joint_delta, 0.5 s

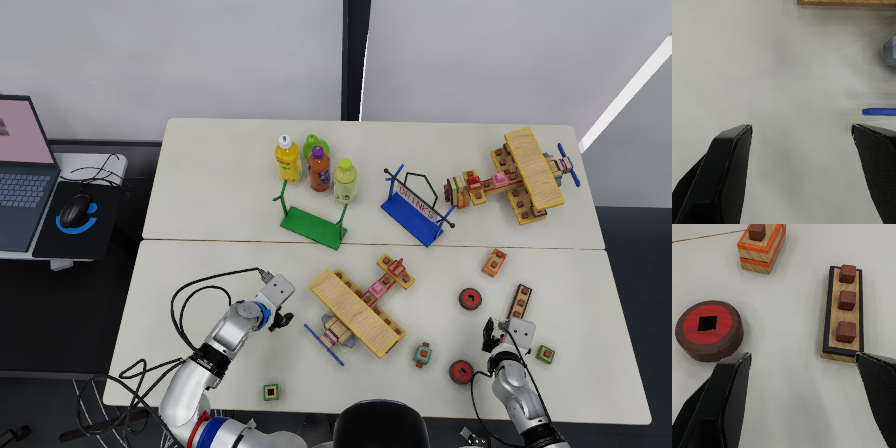R joints 5 -60 9 -17 73 11 -31, 282 -304 68, 82 -23 -53, -28 -96 -1, 55. L joints -52 78 -41 -8 -62 54 -23, 308 185 91, 38 -34 -86, -68 -73 -1, 49. Camera 41 49 1048, 44 2 -90, 2 -100 -2

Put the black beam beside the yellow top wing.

R460543510583482482479499 L500500500500500500500501
